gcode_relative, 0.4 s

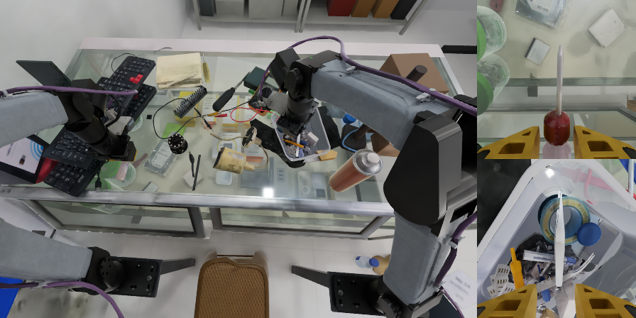R 417 -129 72, 20 -14 -97, 81 -53 24, 23. L 300 359 48, 2 0 -100, 1 -100 0, 20. Camera 67 4 585, 42 4 -91, 6 -100 -2

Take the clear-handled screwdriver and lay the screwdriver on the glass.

T1 G91 G1 X0.7 Y-0.5 Z-11.9 A0.0 B0.1 C0.1 S22.3
T2 G91 G1 X0.2 Y0.3 Z-12.0 A0.0 B-0.1 C0.0 S14.5
